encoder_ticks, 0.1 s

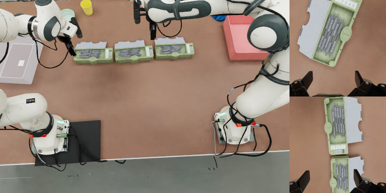R joints 18 20 29 -101 -10 118 -39, 455 -79 244, -1 1 -100, 100 -1 -1, 89. L joints 11 -4 -29 -146 -2 142 52, 432 393 155, 0 0 -100, -93 -36 0, 88. Camera -247 -3 1105, 35 -2 -94, -5 -100 0
2248,2275,2380,895,1936,3388,1606,89,2168,2000,1718,390,2024,3664,2641,88

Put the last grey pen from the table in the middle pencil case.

2235,2229,2389,831,1946,3409,1583,89,2168,2000,1718,390,2024,3664,2641,89
